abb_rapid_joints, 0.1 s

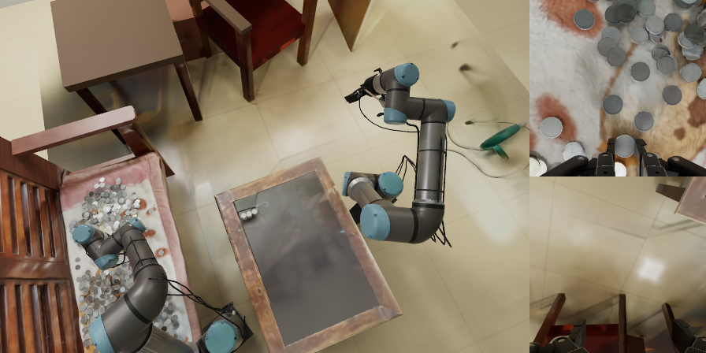R joints 44 -127 110 -96 -70 -41, 373 -540 438, 50 -3 -86, 2 100 -3, 87. L joints 93 -58 96 -128 -88 6, 628 656 28, 1 3 -100, 5 100 3, 23. Camera 6 259 1505, 28 -24 -93, -64 -76 0
T_ROB_R: MoveAbsJ [44.3,-127.3,109.8,-95.8,-70.4,-41.0], vmax, fine, tool0;
T_ROB_R: g_MoveTo 87.4;
T_ROB_L: MoveAbsJ [93.5,-57.8,95.7,-128.4,-88.2,6.4], vmax, fine, tool0;
T_ROB_L: g_MoveTo 23.4;

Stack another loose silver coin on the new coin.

T_ROB_L: MoveAbsJ [93.5,-59.1,94.9,-126.5,-88.2,6.4], vmax, fine, tool0;
T_ROB_L: g_MoveTo 0.0;
